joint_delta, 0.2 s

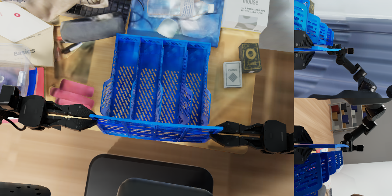R joints -25 -91 71 -119 -63 -36 55, 251 -138 243, -7 99 -11, 99 6 -10, 7. L joints -28 100 -76 -121 69 -42 -56, 237 181 279, 5 -100 -4, -99 -5 10, 7. Camera 169 30 1070, 18 3 -98, 15 -99 0

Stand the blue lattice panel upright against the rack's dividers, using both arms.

R514567517577534465500493 L512435480570466466507493
